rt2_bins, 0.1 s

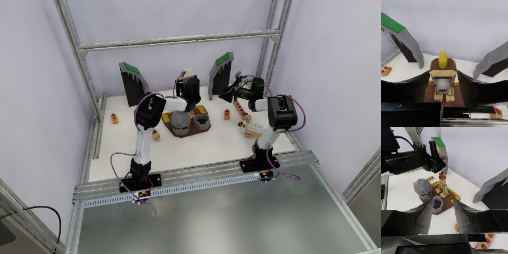R 340 -181 236, 54 84 4, 84 -54 1, 49. L 442 22 245, 98 20 1, 20 -98 5, 72. Camera -687 178 999, 72 -13 -69, -18 -98 0

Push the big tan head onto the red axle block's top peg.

0 128 128 128 128 128 128 103 129 126 126 131 129 126 162
